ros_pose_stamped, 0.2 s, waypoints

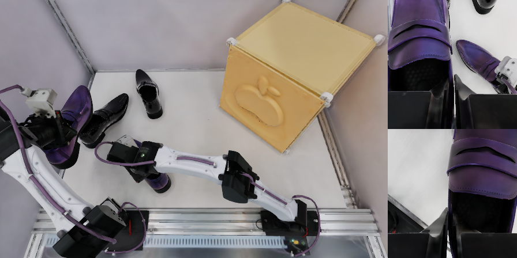R 151 234 78, 27 38 -89, 69 -71 -9, 5. L 218 405 286, 78 -12 -61, -7 -99 10, 5. Camera -114 16 859, 51 3 -86, 1 -100 -3
right_pose: {position: {x: 0.1511, y: 0.2338, z: 0.0783}, orientation: {x: -0.904, y: -0.355, z: -0.200, w: 0.131}}
right_gripper: {position: 0.0047}
left_pose: {position: {x: 0.2180, y: 0.4046, z: 0.2857}, orientation: {x: 0.897, y: -0.009, z: 0.437, w: 0.061}}
left_gripper: {position: 0.0052}

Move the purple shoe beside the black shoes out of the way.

right_pose: {position: {x: 0.1632, y: 0.2377, z: 0.0792}, orientation: {x: -0.902, y: -0.340, z: -0.234, w: 0.126}}
right_gripper: {position: 0.0000}
left_pose: {position: {x: 0.2180, y: 0.4046, z: 0.2857}, orientation: {x: 0.897, y: -0.009, z: 0.437, w: 0.062}}
left_gripper: {position: 0.0000}
